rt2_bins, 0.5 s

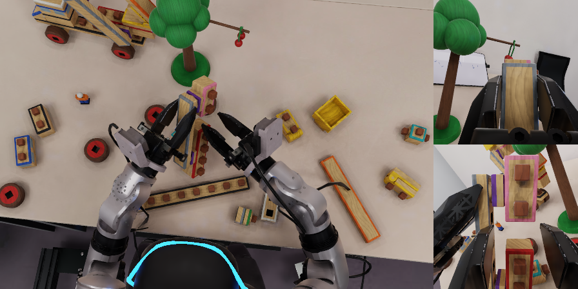R 322 -6 174, 64 77 -1, 67 -57 -48, 41. L 330 50 213, 84 -48 26, -54 -79 29, 31. Camera 75 -31 917, 27 2 -96, 9 -100 0

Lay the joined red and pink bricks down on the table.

0 126 123 133 97 66 133 98 128 128 128 130 131 127 255
